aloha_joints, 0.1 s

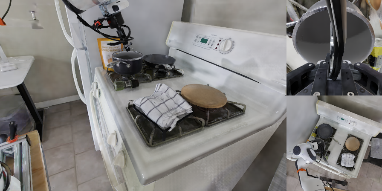R joints 9 13 24 -106 -31 128 72, 606 293 165, 36 -15 -92, 40 92 1, 17. Camera 225 -367 343, 51 68 -52, 81 -58 4
[0.162, 0.226, 0.411, -1.846, -0.539, 2.230, 1.250, 0.19]

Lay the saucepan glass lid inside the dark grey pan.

[0.161, 0.226, 0.413, -1.839, -0.530, 2.217, 1.240, 0.00]
